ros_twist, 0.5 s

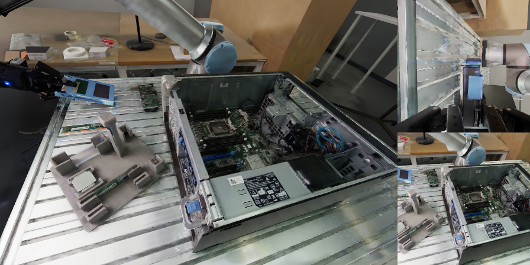R 505 85 59, -95 0 -32, -32 0 95, 25. Camera 270 684 415, -28 -63 -72, -95 29 12

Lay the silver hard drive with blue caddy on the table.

twist: {linear: {x: -0.006, y: 0.000, z: -0.007}, angular: {x: -0.01, y: -0.13, z: 0.00}}
gripper: {position: 0.004}
